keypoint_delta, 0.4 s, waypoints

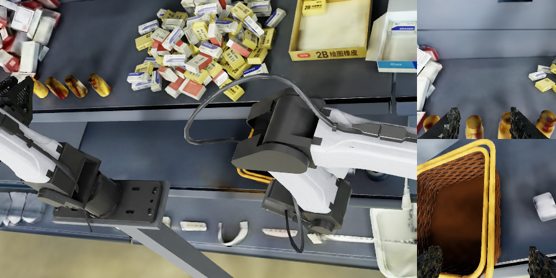R -133 982 479, -4 64 77, 81 47 -35, 65. L -592 578 557, 29 13 95, 96 -1 -29, 41. Camera 699, -31 81 50, 93 36 0

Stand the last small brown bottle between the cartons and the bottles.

R496492501499493506504499501 L500500500504500499496500501
